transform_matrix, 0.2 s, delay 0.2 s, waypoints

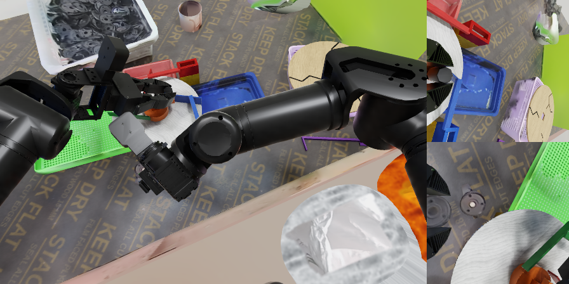R 432 67 66, 38 17 -91, 43 -90 1, 41. L 593 -16 136, 17 -80 -57, -98 -21 0, 21. Camera 169 21 705, 41 -15 -90, -34 -94 0
right matrix: 0.818 0.435 0.376 0.432 0.400 -0.900 0.171 0.067 0.412 0.010 -0.911 0.066; gripper: 0.041
left matrix: 0.119 -0.978 0.172 0.593 -0.561 -0.209 -0.801 -0.016 0.819 -0.001 -0.573 0.136; gripper: 0.021

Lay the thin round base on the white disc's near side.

right matrix: 0.850 0.342 0.400 0.465 0.309 -0.940 0.147 0.038 0.426 -0.001 -0.904 0.090; gripper: 0.000
left matrix: 0.119 -0.978 0.170 0.592 -0.559 -0.207 -0.803 -0.017 0.820 0.000 -0.572 0.135; gripper: 0.000
